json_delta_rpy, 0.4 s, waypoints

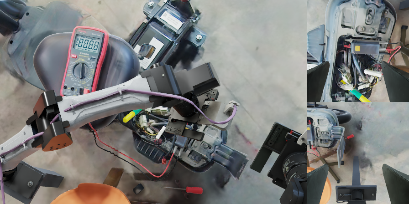R 307 -303 308, 51 -1 -86, 0 -100 1, 86. L 355 -94 100, 0 -52 -86, -99 -10 6, 86. Camera 131 -101 993, 24 13 -96, 46 -89 0

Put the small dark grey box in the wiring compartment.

{"right": {"position": {"x": -0.2, "y": 0.2, "z": -0.1}, "rotation": {"roll": 0.5, "pitch": 0.3, "yaw": -0.2}, "grip": 1.00}, "left": {"position": {"x": 1.0, "y": -1.9, "z": 17.9}, "rotation": {"roll": -1.8, "pitch": -1.6, "yaw": 0.3}, "grip": 1.00}}
